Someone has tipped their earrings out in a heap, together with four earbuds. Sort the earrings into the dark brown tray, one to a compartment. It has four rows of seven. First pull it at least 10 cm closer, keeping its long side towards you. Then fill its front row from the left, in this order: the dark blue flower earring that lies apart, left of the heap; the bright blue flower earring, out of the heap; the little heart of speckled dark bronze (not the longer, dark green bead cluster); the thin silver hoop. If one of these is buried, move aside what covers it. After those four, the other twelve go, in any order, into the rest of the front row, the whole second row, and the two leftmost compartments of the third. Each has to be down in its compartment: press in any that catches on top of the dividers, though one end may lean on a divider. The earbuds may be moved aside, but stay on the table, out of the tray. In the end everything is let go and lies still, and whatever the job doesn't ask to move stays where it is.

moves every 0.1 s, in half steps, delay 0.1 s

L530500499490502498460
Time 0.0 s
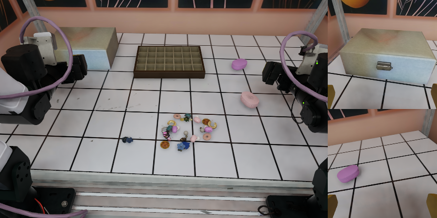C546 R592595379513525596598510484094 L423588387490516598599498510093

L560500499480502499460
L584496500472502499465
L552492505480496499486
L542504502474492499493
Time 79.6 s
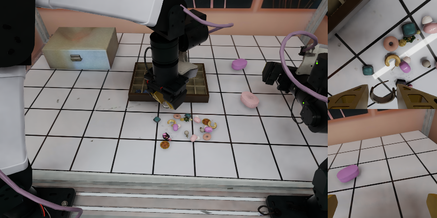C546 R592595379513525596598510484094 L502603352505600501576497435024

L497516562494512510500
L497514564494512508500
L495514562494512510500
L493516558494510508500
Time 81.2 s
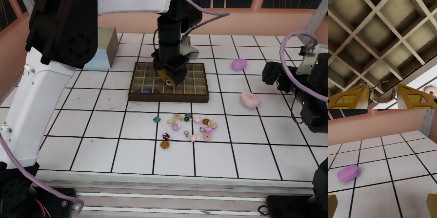C546 R592595379513525596598510484094 L504606378504600501570499429024

L494538496494500506500
L494538498496500506500
L494536496496500506500
L494536498496500506500
L494536498496500506500
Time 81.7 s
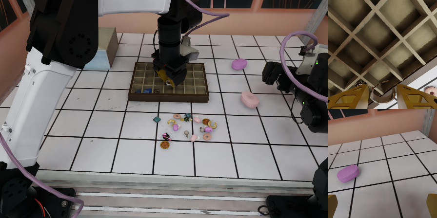C546 R592595379513525596598510484094 L504607377503600501570498428024

L494532498496500506500
L496522500
L500508502
L502498504
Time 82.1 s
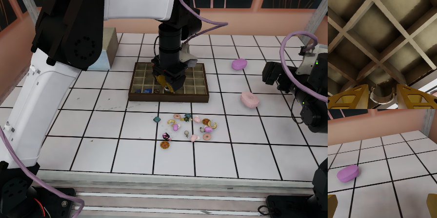C546 R592595379513525596598510484094 L503611377500600498570499428024

L502496504
L500496502
hold
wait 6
L500496502500500498514
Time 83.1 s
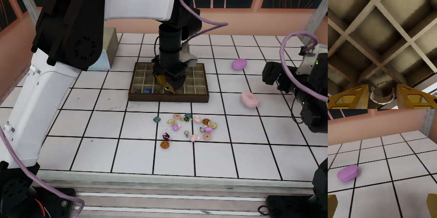C546 R592595379513525596598510484094 L503612377500600499570499428024

L500496502500500496511
L500496502500500496506
hold
L500466498
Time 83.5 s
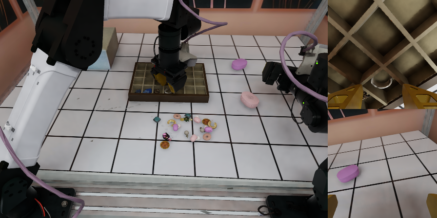C546 R592595379513525596598510484094 L503612378500600499570499428035

L500438496
L495416474
L490404450500496500500
L474424417496494502500
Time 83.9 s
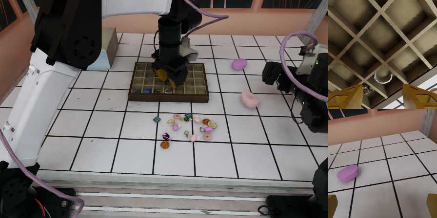C546 R592595379513525596598510484094 L503607379502600501570499428035

L467442399496490502500
L471464403496492502500
L482478413500490498500
L488486426502488496500
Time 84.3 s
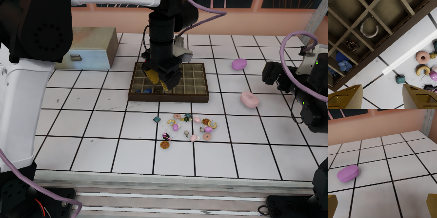C546 R592595379513525596598510484094 L497600365498600497571499430035

L491486432504488494500
L500494450506490492500
L504504466508490492500
L507512478506490492500
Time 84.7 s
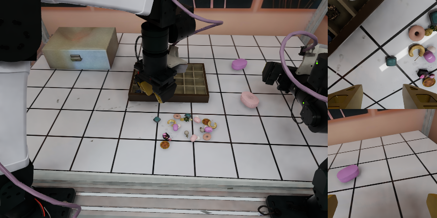C546 R592595379513525596598510484094 L493601354498600497574499432035

L509512484506492494500
L511506487506492492500
L513500487506494492500
L512494489506496492500
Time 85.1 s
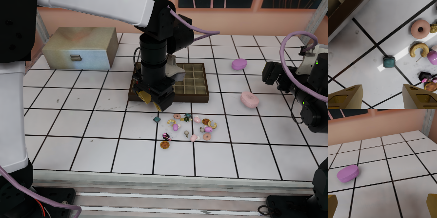C546 R592595379513525596598510484094 L492607352498600497576500435035

L512494491506496492500
L512496493506496494500
L512498493504498494500
L512494493504498494500
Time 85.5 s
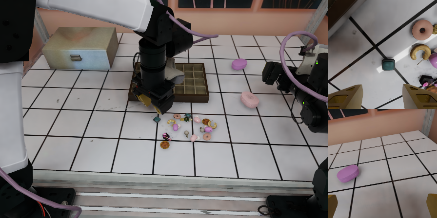C546 R592595379513525596598510484094 L492608352499600498576499435035

L510492494504498496500
L510490494
L510488492
L510488492
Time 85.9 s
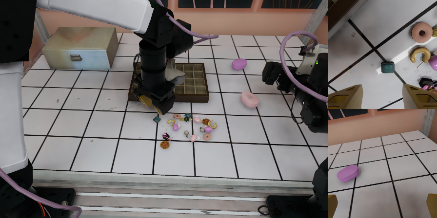C546 R592595379513525596598510484094 L493609352499600498576499435035

L508488492
L506488494
L504490496
L502492498
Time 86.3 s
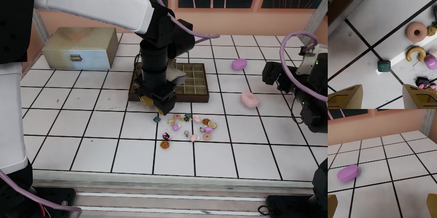C546 R592595379513525596598510484094 L494608351500600499576499436035

hold
hold
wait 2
L502526498498500500495
L502552498498500500495
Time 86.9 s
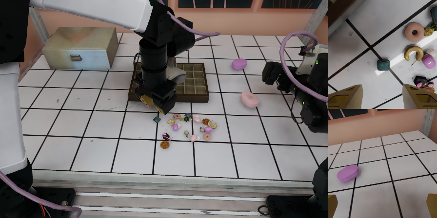C546 R592595379513525596598510484094 L494607351501600499577499436035

L502560498498500500495
L506558502
L510544506
L508536504
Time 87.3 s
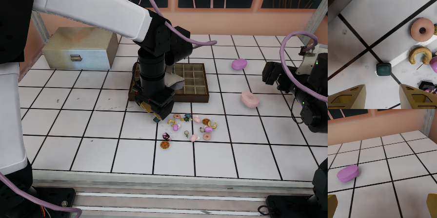C546 R592595379513525596598510484094 L493612350501600500577499436029

L504530502
L500528498494500504500
L500538496494500504500
L500546496494500504500
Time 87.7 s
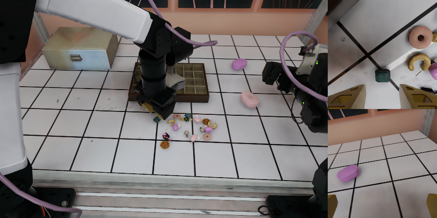C546 R592595379513525596598510484094 L494613351503600501577499436029

L498544496494500504500
L500534498
L502524500
L502520498
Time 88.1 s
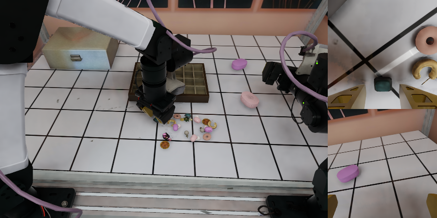C546 R592595379513525596598510484094 L494617351501600500577499436029

L500520496496500502495
L498520496496500502495
L498520496496500502495
L498518496496502502495
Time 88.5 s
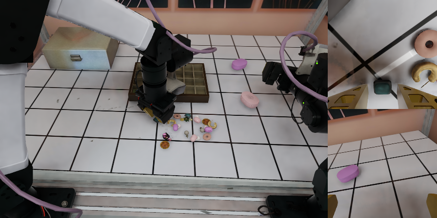C546 R592595379513525596598510484094 L494617351502600500577499436024

L498514496496500502495
L498510496496500502495
L500506498498500500495
L500504498498500502495
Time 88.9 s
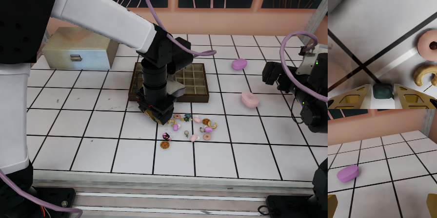C546 R592595379513525596598510484094 L494619351501600499577499436018

L500504498498500502495
L498506498498500502495
L500482500498500500509
L500460500
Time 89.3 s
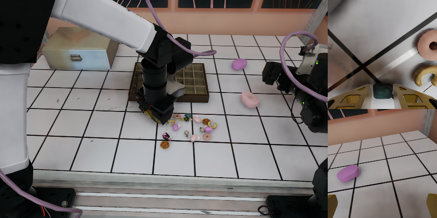C546 R592595379513525596598510484094 L494619351501600499577499436017

L500432500
L500406500
L498394498
L492390494
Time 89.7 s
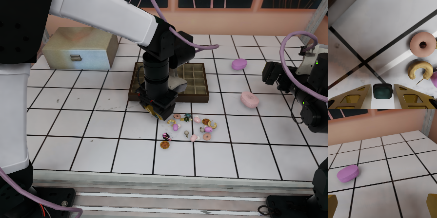C546 R592595379513525596598510484094 L495614351501600499577498436017

L475408517500488500500
L462426546502476500500
L457444554502472500500
L451456568500464500500
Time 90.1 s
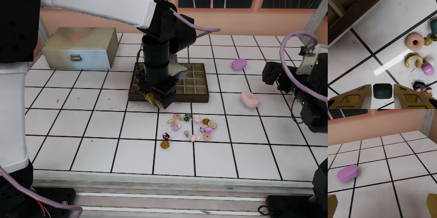C546 R592595379513525596598510484094 L494606355502600499580498440017

L453466572500464502500
L461476560498468502500
L457482560496466504500
L455482562496464504500
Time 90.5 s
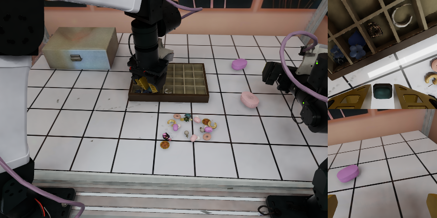C546 R592595379513525596598510484094 L489603367503600501589498455017

L461480558496468502500
L457480562498466502500
L457480558496466502500
L461480556496466502500
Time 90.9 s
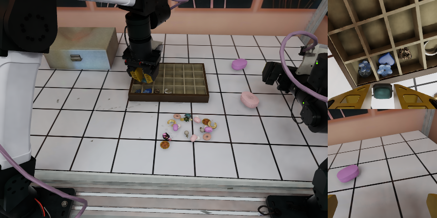C546 R592595379513525596598510484094 L484604378503600501595498470017

L464492544496468502500
L469502526494472504500
L475506515494476504500
L479504515496478502500
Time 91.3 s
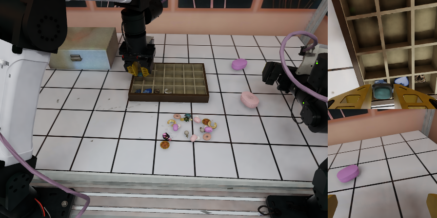C546 R592595379513525596598510484094 L481606386502600500599498485017

L481498517498480502500
L481494519500482500500
L487494517502488500500
L489496513502492500500
